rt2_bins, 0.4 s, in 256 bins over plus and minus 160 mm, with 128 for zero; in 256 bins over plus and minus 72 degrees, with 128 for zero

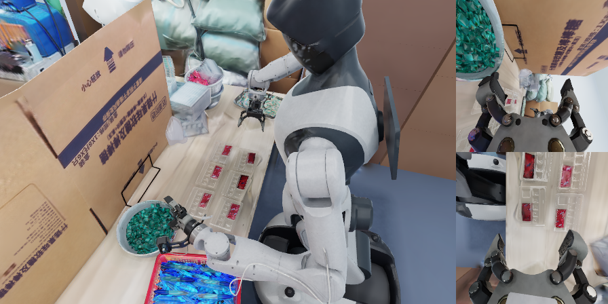R 272 -279 149, -2 58 -82, 100 7 3, 115. L 438 258 187, 90 -42 -9, 8 -4 100, 115. Camera 75 693 1027, 21 -66 -72, -95 -30 -1

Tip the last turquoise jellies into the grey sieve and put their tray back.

0 127 127 133 128 128 128 9 128 128 128 128 128 128 12
